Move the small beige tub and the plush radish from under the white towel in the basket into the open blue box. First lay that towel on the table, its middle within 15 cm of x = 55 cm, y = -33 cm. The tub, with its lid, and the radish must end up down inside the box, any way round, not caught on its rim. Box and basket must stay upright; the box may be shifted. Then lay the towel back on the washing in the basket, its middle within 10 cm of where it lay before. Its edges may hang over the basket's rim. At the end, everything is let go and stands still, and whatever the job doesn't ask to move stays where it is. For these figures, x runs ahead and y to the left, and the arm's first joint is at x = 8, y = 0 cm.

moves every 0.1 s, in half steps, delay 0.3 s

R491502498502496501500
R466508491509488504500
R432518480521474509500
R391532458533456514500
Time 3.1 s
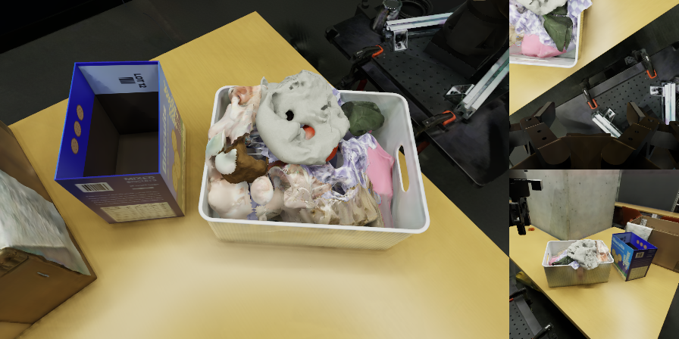C563 R579581369500600499498501600085

R354550431545440519500
R326570397555428524500
R313590359562418528500
R356576380550434521500
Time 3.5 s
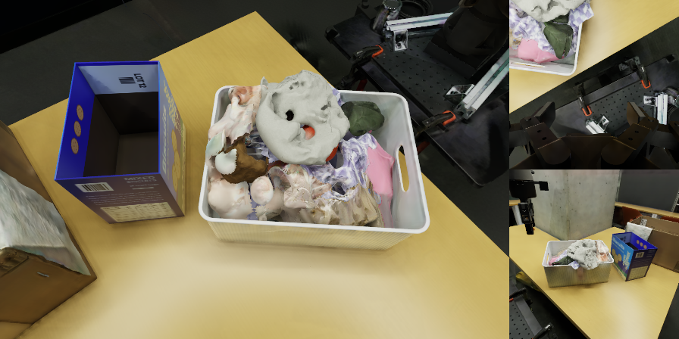C563 R570583366496600508486491599085

R366590355551432525500
R381602334551432527500
R394616314554432529500
R413620308554434529500
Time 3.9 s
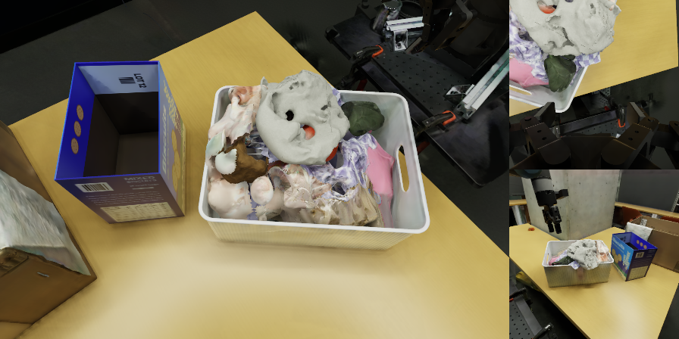C563 R550592352480594527460467585085

R438612324547442526500
R463590361537456521500
R480562406525470514500
R491538444515482508500
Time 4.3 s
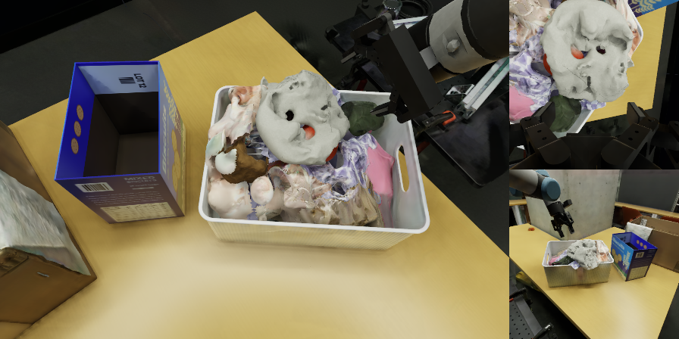C563 R537605331461584538444445562085

R498522471507490504500
R501512487504496501500
R500506494
R501504498
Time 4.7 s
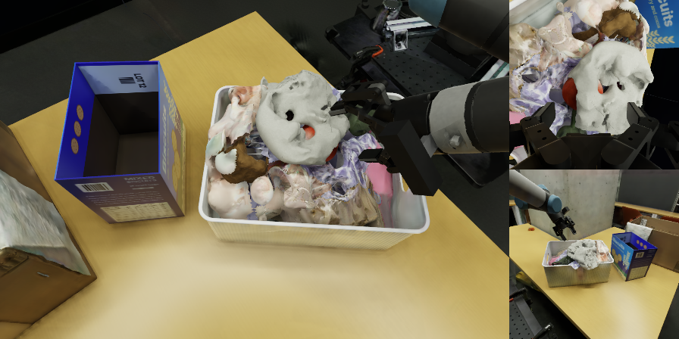C563 R534612320451577541441436550085

hold
hold
hold
hold
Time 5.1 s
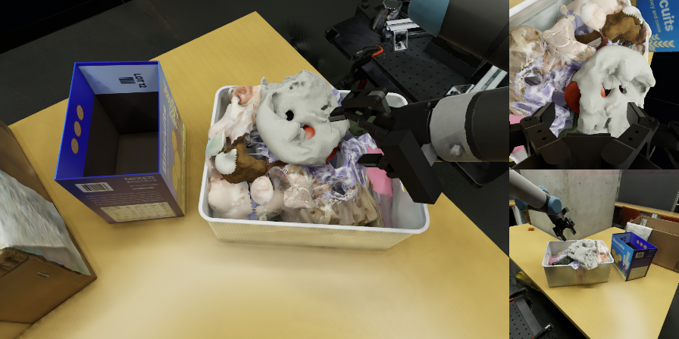C563 R534613319451577541441436549085

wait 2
R493510506498500501479
R488518510498502501479
R483528513498502501479
R483526515
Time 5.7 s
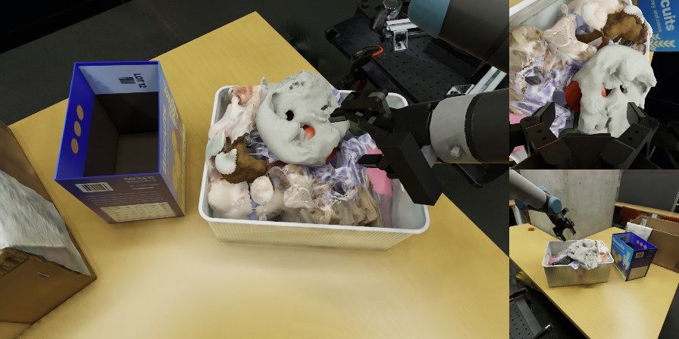C563 R534613319451577541441436548085

R482532517500502500490
R481534520
R479538520
R477540523
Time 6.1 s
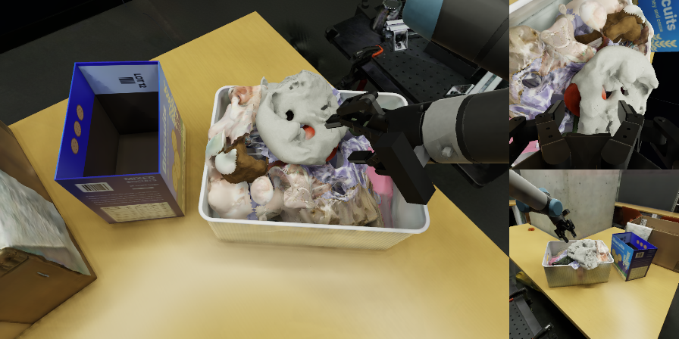C563 R533615320451577541441436549064

R477538523
R479536522
R479534522
R481534520
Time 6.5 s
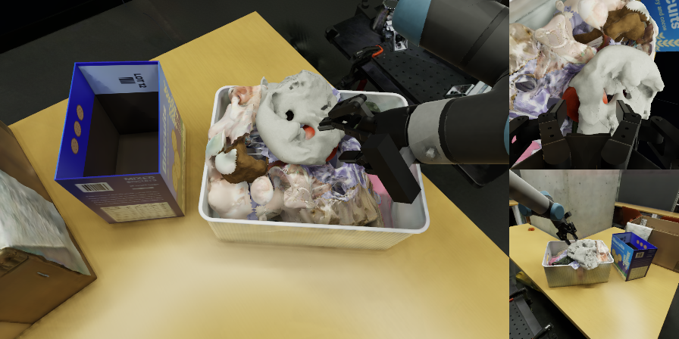C563 R531619322451577541441436549060

R486526516
R491520513500502500460
R494514510500502500460
R498510507500502500460
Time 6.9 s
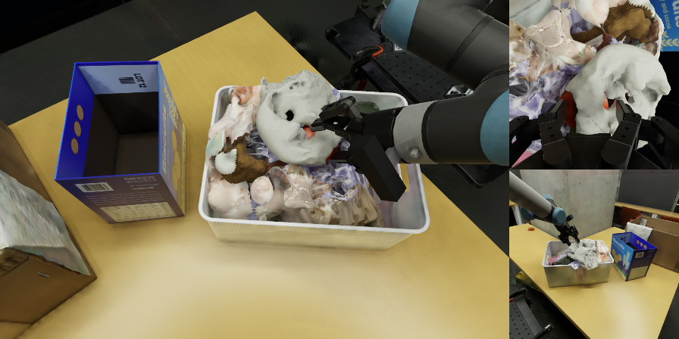C563 R528623324451577541442436549060

R498506507
R500506506500500500460
R500504506500500500464
R499504504502500499465
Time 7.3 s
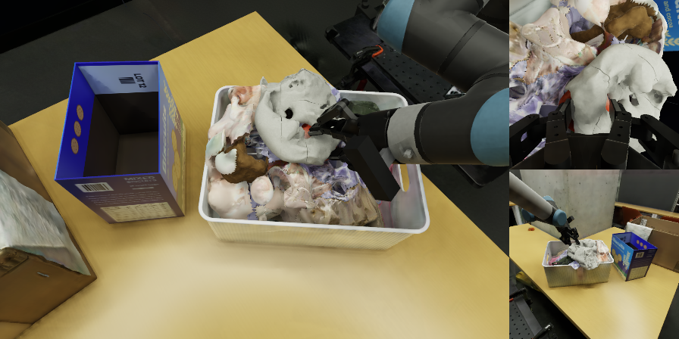C563 R527624324451577541442436550036

R499502502502500499465
hold
hold
hold
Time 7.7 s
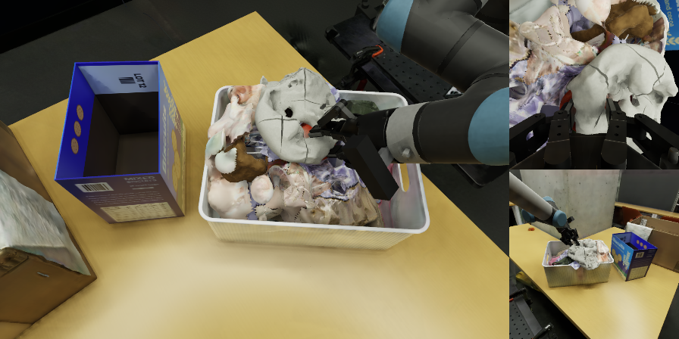C563 R527624325451576541442436550035

hold
R499486498
R499474498
R499462498
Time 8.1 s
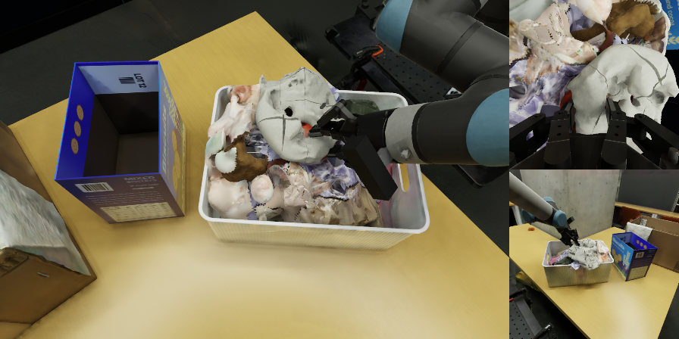C563 R527625325451576542442435549035

R499460498
R499452498
R499448498
R499452498
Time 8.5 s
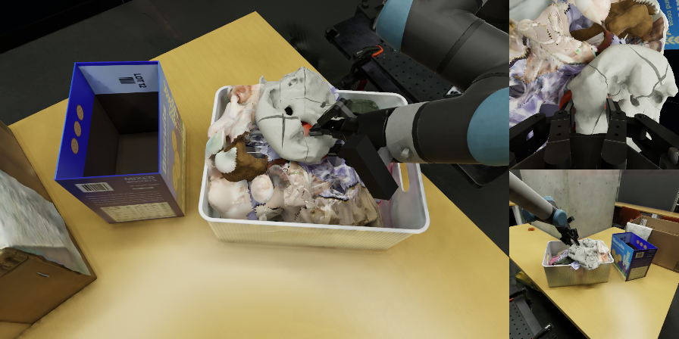C563 R527623325451576543441435549035

R499460498
R499470496
R499478496
R499482496
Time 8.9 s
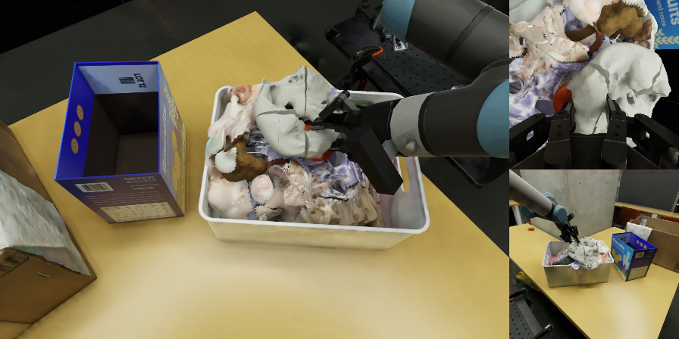C563 R527618325452576543441435549035

R499486496
R499486496
R499488498
R499490498
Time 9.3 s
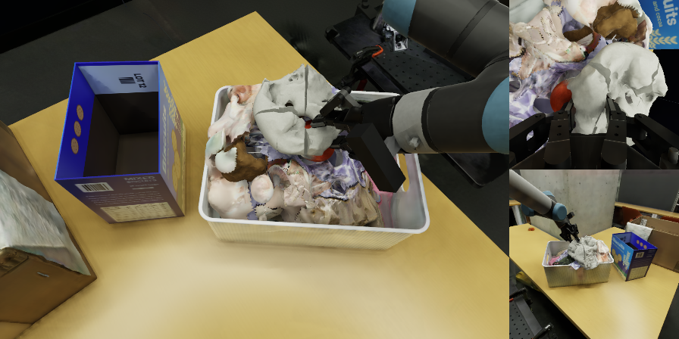C563 R527617325452576543441435549035

R501494498
hold
hold
hold
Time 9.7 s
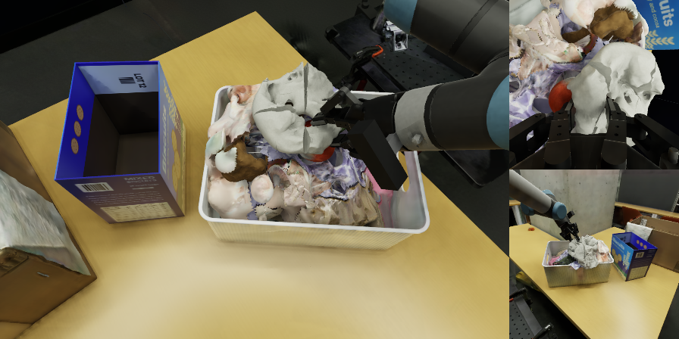C563 R527616325451576542442435549035

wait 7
R495488505499502498490
R482450517499510498490
R471396537499518498490
R463338560500528500490
R462298581500534500490
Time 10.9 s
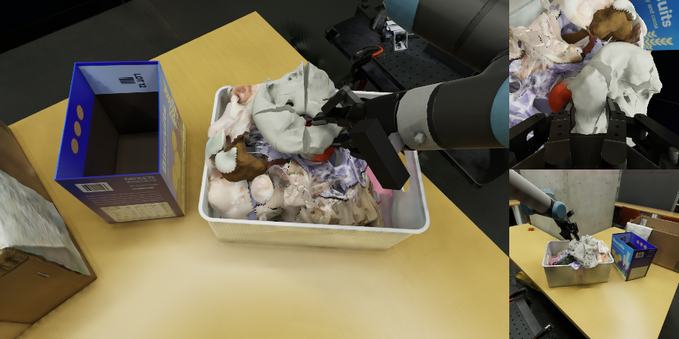C563 R527615325451576542442435550034

R471290589500534500490
R481320582500530500490
R491370563500520500490
R495418541498514501490
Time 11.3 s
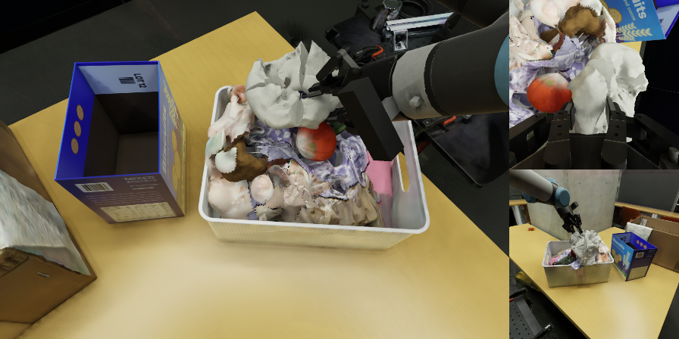C563 R523596332456577547447436556034

R499454525498508501490
R498476515
R498486509
R498490507
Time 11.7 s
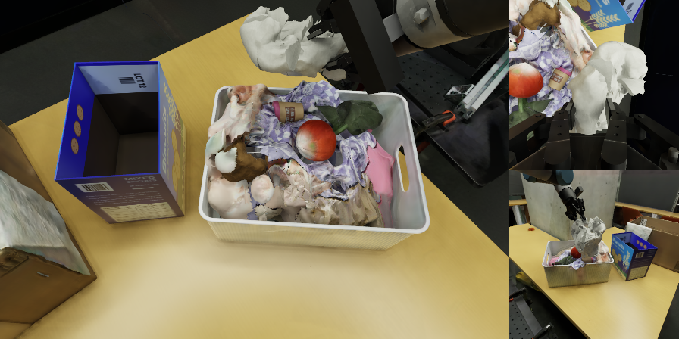C563 R522582338461577551452436560034

R499494504
R499496502
hold
hold
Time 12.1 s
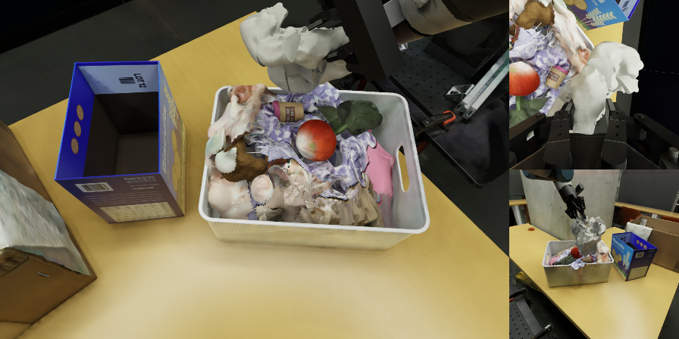C563 R522580339461577551453436561034

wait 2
R487512514500506500490
R452540553500526500490
R408582615498554499490
R363630692497586497490
R382618672497576497490
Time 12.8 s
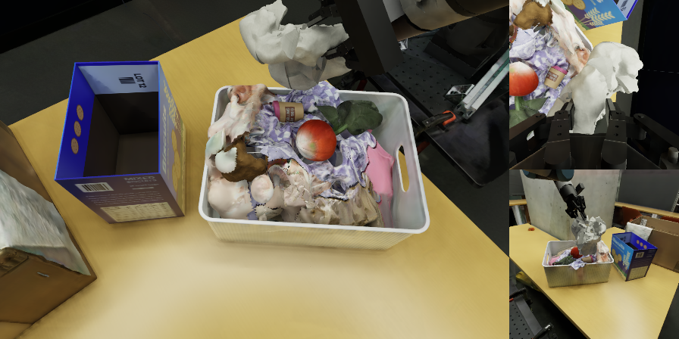C563 R521580340462577551454436562034

R369648730497598497490
R406614678499574498490
R403642733499594498490
R430612681501572498490
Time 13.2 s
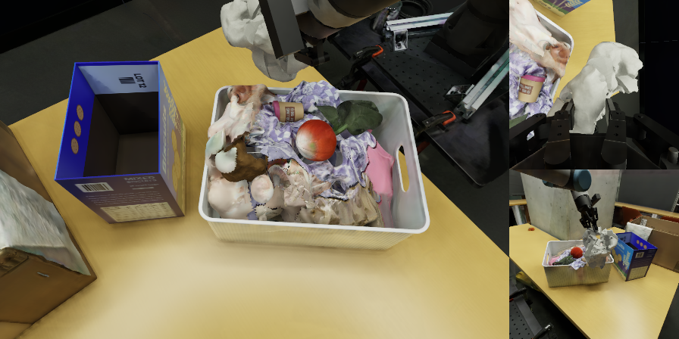C563 R506593360479578559475438574034

R434636730501590498490
R454606679501568498490
R462622712504580499490
R474622713506580498490
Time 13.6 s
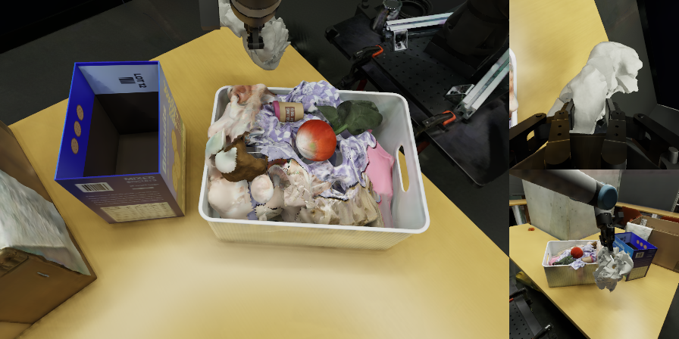C563 R495607384501578562501438578034

R484608689506570498490
R491582640503552497490
R498554588503532497490
R501534548501518498490
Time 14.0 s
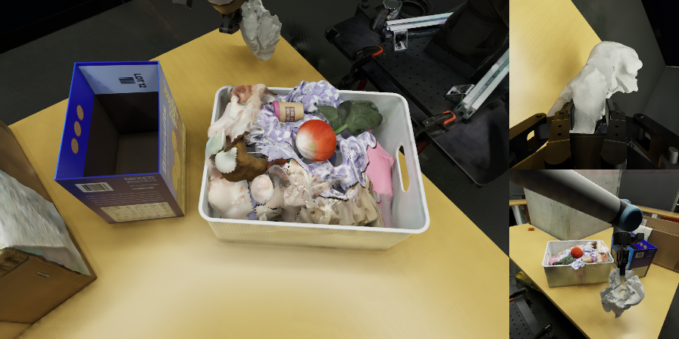C563 R491621409521578560526437573034

R502520522501508498490
R501514510
R501510504
R501508502
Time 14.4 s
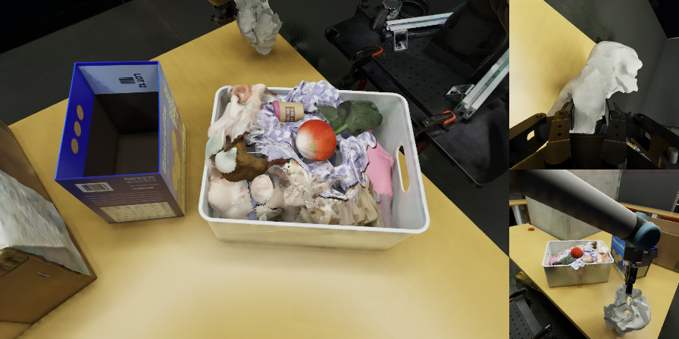C563 R490626420529577557536436568033

R500506500
hold
hold
hold
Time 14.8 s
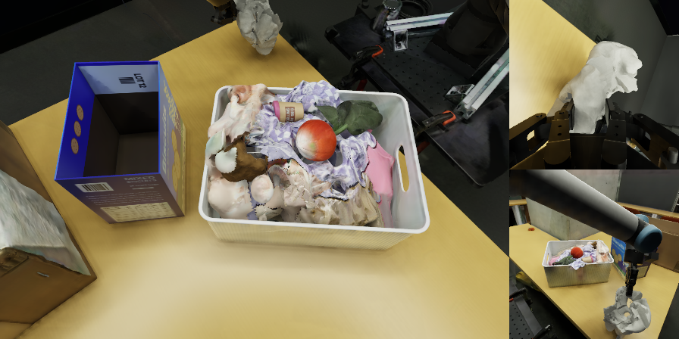C563 R490627420530576557536436568033

hold
hold
hold
hold
